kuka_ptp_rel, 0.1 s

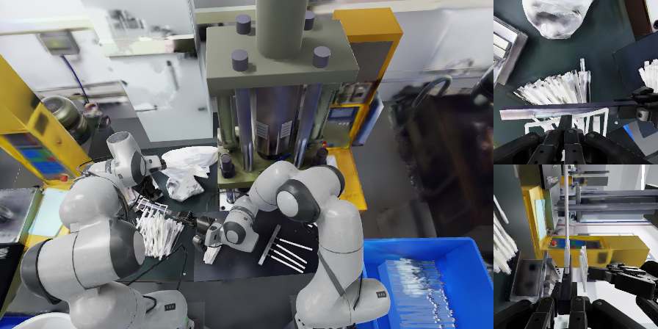R joints 5 41 37 -133 150 113 75, 394 260 194, 41 91 -2, 1 1 100, 16. L joints 9 -1 0 -135 -2 124 35, 443 343 241, -17 -6 -98, -42 -90 12, 2. Camera -101 -28 1327, 53 -1 -85, -6 -100 -2

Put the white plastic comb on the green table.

R: PTP_REL {A1 0.02, A2 -0.02, A3 -0.02, A4 -0.01, A5 0.02, A6 -0.05, A7 0.00}
R: GRIP(0.0)
L: PTP_REL {A1 -0.01, A2 -0.07, A3 0.00, A4 -0.02, A5 0.00, A6 -0.06, A7 -0.01}
L: GRIP(0.4)
